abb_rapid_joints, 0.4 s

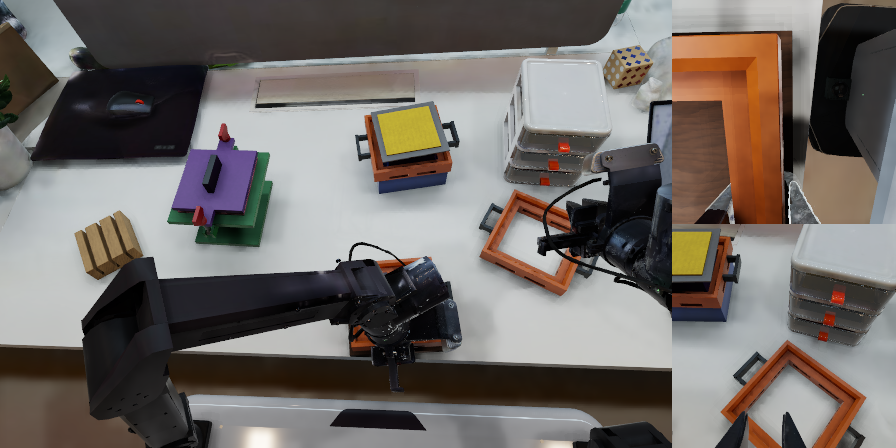R joints 11 50 51 -35 1 0, 293 -253 234, 81 14 -58, 18 -98 0, 18. L joints -63 106 71 -45 1 22, 164 -21 31, 1 -18 -98, -100 -9 0, 21. Camera -11 -9 742, 48 12 -87, 6 -99 -11
T_ROB_R: MoveAbsJ [10.7,49.9,51.3,-35.0,0.6,0.2], vmax, fine, tool0;
T_ROB_R: g_MoveTo 18.4;
T_ROB_L: MoveAbsJ [-63.4,105.7,70.7,-45.0,1.4,21.9], vmax, fine, tool0;
T_ROB_L: g_MoveTo 20.9;

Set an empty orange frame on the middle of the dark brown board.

T_ROB_R: g_MoveTo 19.4;
T_ROB_L: MoveAbsJ [-63.2,106.0,70.6,-44.7,1.5,22.5], vmax, fine, tool0;
T_ROB_L: g_MoveTo 0.0;
